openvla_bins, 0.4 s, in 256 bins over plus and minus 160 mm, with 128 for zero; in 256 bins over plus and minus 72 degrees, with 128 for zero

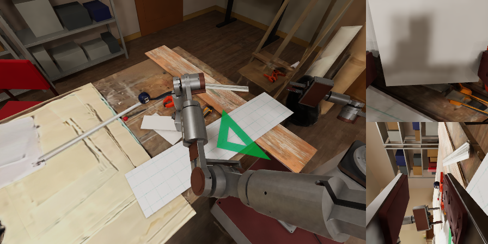R 572 -191 915, -91 -34 26, 0 61 79, 26. L 10 9 859, 10 45 89, 10 -89 44, 83. Camera 725, 0 -61 -79

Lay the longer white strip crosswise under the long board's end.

128 128 128 128 128 128 80 129 128 131 128 128 128 254
